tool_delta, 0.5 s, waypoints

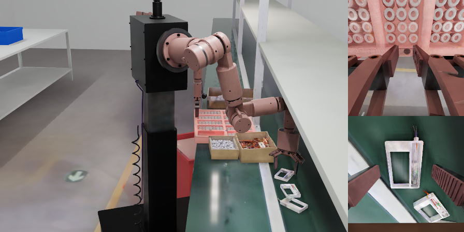R 480 832 1583, 1 100 0, 82 -1 -58, 81. L 131 791 2212, 0 100 0, -4 0 -100, 24. Base. Camera 849, 0 34 94, 100 0 0

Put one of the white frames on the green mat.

R500500505500499500500 L499501504500500500499 B500500500
